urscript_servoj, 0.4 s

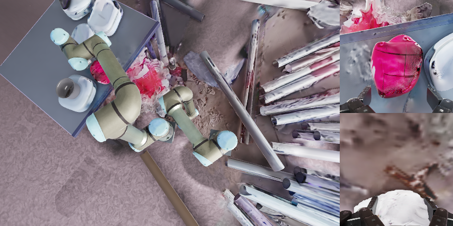R joints 136 4 100 -218 -81 -21, 232 285 17, 14 39 -91, -94 35 1, 74. L joints 135 -83 89 -106 -89 -9, 314 723 767, 10 14 -98, -82 58 0, 87. Camera -109 6 1667, 20 15 -97, 20 -97 -11
servoj([2.3747, 0.0691, 1.7510, -3.7998, -1.4081, -0.3618]) # right
rq_move(39) # right
servoj([2.3585, -1.4498, 1.5479, -1.8490, -1.5505, -0.1522]) # left
rq_move(0) # left

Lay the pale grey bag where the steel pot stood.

servoj([2.3775, 0.0635, 1.7603, -3.8092, -1.4138, -0.3609]) # right
rq_move(157) # right
